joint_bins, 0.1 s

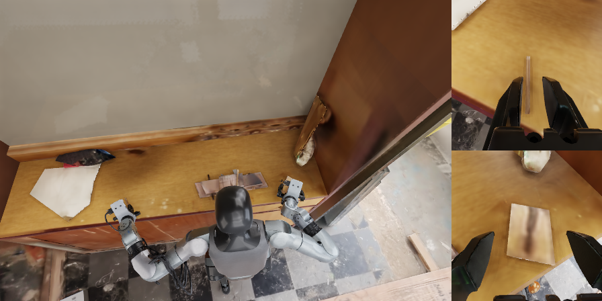R joints 26 -61 -20 -53 96 20 -60, 209 -275 866, 71 -35 -61, -45 -89 -1, 81. L joints 37 66 54 5 -75 36 -8, 188 478 867, 73 34 -59, 43 -90 1, 21. Camera -130 32 1907, 48 -2 -88, -8 -100 -2

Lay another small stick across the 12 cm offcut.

128 128 128 128 128 128 128 255 128 128 128 128 128 128 128 70
